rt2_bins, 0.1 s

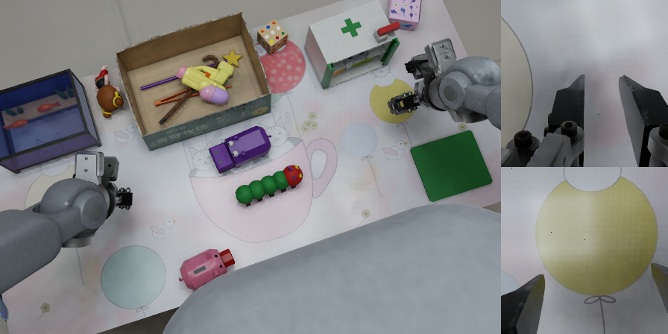R 388 -414 72, 27 2 -96, 5 -100 -1, 67. L 379 226 78, 25 -10 -96, -34 -94 1, 22. Camera 99 33 1221, 21 -7 -97, -31 -95 0

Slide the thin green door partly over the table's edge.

0 122 123 127 128 134 127 58 128 128 128 128 128 128 190
